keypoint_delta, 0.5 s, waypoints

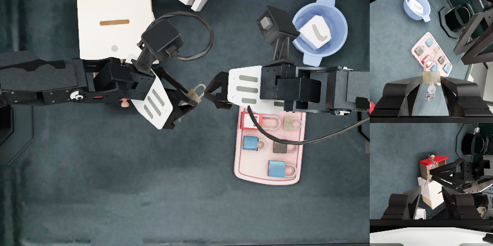R 51 628 34, -64 76 3, -76 -65 5, 37. L 3 673 28, 74 67 -9, 49 -62 -62, 29. Camera 869, 0 100 -2, 100 0 0

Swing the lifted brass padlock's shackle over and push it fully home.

R500500500503503500497497501 L513489495467541536485505464
